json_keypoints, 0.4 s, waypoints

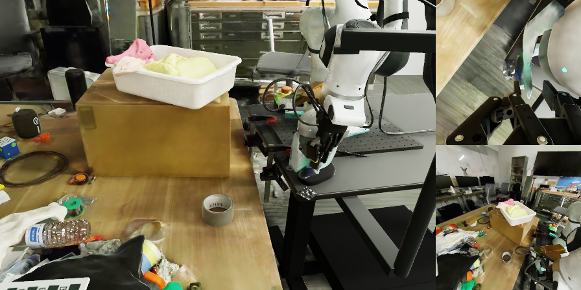R 149 338 191, 5 -18 -98, -82 -57 6, 35. Camera 496 1032 659, -11 -86 -50, -99 13 0
{"arm": {"points": [143.5, 359.8, 308.7, 172.1, 354.1, 189.0, 126.7, 322.6, 192.5]}}

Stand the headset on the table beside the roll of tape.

{"arm": {"points": [144.1, 363.4, 309.4, 158.0, 347.6, 190.9, 141.6, 336.3, 192.1]}}
